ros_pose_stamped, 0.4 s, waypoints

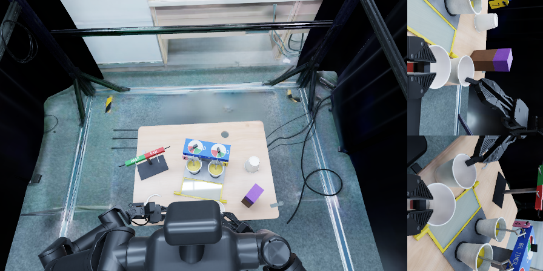R 147 -136 123, 60 55 -58, 68 -73 0, 16. L 181 66 121, 8 -91 -42, -100 -9 1, 16. Camera 9 -38 1379, 42 -1 -91, -5 -100 -1
right_pose: {position: {x: 0.1467, y: -0.1363, z: 0.1232}, orientation: {x: -0.828, y: -0.326, z: -0.426, w: 0.166}}
right_gripper: {position: 0.0156}
left_pose: {position: {x: 0.1805, y: 0.0663, z: 0.1213}, orientation: {x: 0.622, y: -0.567, z: 0.397, w: 0.367}}
left_gripper: {position: 0.0156}

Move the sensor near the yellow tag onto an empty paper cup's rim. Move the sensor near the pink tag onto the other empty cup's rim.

right_pose: {position: {x: 0.1471, y: -0.1362, z: 0.1232}, orientation: {x: -0.827, y: -0.329, z: -0.425, w: 0.167}}
right_gripper: {position: 0.0360}
left_pose: {position: {x: 0.1810, y: 0.0660, z: 0.1224}, orientation: {x: 0.622, y: -0.567, z: 0.397, w: 0.367}}
left_gripper: {position: 0.0361}
